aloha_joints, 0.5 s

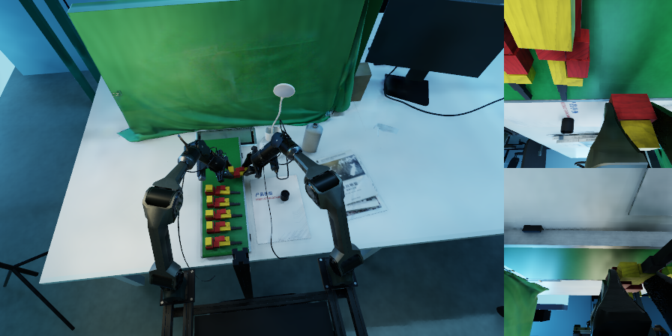R joints 23 127 -102 43 61 91, 411 11 86, -2 63 -78, -100 -3 0, 35. L joints -19 118 -93 -30 60 -93, 406 79 82, 2 -49 -87, 100 2 1, 38. Camera -173 15 1040, 53 -3 -85, -8 -100 -2
[-0.340, 2.058, -1.619, -0.526, 1.049, -1.626, 0.38, 0.395, 2.218, -1.789, 0.743, 1.072, 1.594, 0.35]

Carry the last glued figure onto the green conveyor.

[-0.206, 2.004, -1.533, -0.566, 1.090, -1.466, 0.00, 0.528, 2.320, -1.982, 0.706, 1.041, 1.771, 0.00]
